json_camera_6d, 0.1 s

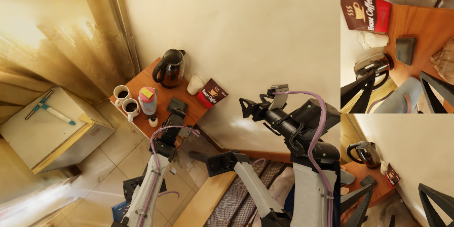R 330 -59 494, -24 -66 71, 97 -19 15, 90. L 27 16 631, 22 -49 85, -35 77 53, 88. Camera 743, 11 -24 -96
{"right": {"position": [0.330, -0.059, 0.494], "rotation": [-0.032, -0.729, -0.684, 0.971, -0.185, 0.152], "gripper": 0.090}, "left": {"position": [0.027, 0.016, 0.631], "rotation": [0.909, 0.417, 0.004, -0.355, 0.768, 0.534], "gripper": 0.088}}

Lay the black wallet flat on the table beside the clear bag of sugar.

{"right": {"position": [0.331, -0.059, 0.493], "rotation": [-0.032, -0.728, -0.685, 0.971, -0.185, 0.152], "gripper": 0.090}, "left": {"position": [0.027, 0.018, 0.626], "rotation": [0.909, 0.417, 0.001, -0.356, 0.774, 0.523], "gripper": 0.088}}
